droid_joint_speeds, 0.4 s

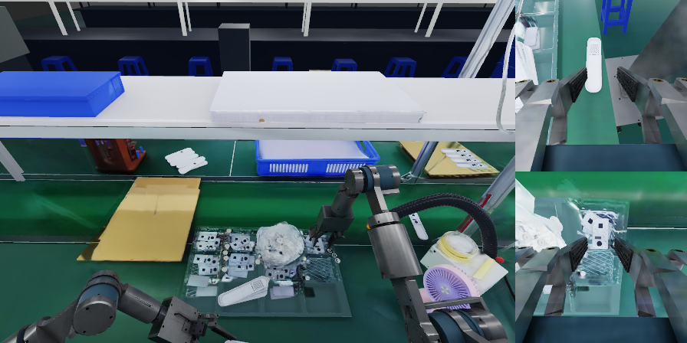R joints 139 -95 -94 -66 -2 103 8, 545 -220 82, 21 0 -98, -2 -100 0, 46. L joints -88 -70 139 -123 -39 76 43, 246 74 52, -10 -64 -77, -99 14 1, 52. Torso joints 28. Base. Camera 49 2 797, 78 0 -63, 0 -100 0

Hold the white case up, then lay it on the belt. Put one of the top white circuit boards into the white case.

[0.04, -0.01, 0.00, 0.11, -0.01, -0.07, 0.01, 0.50, -0.04, 0.01, 0.00, 0.08, -0.05, -0.06, 0.04, 0.43, 0.000, 0.000, 0.000, 0.000]
